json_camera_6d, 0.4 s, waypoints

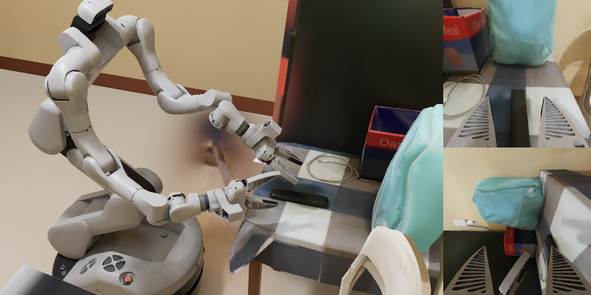R 182 139 1758, 96 -16 24, 0 83 56, 119. L 268 86 1879, 78 60 15, -27 55 -79, 103. Base. Camera 1252, 0 -83 -56
{"right": {"position": [0.182, 0.139, 1.758], "rotation": [0.284, 0.541, -0.791, -0.001, 0.826, 0.564], "gripper": 0.119}, "left": {"position": [0.268, 0.086, 1.879], "rotation": [0.560, -0.580, -0.592, -0.272, 0.546, -0.793], "gripper": 0.103}, "base": [0.000, 0.000, 0.000]}

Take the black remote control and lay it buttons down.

{"right": {"position": [0.182, 0.140, 1.758], "rotation": [0.285, 0.542, -0.791, 0.000, 0.825, 0.565], "gripper": 0.120}, "left": {"position": [0.261, 0.086, 1.876], "rotation": [0.561, -0.579, -0.592, -0.277, 0.542, -0.793], "gripper": 0.106}, "base": [0.000, 0.000, 0.000]}
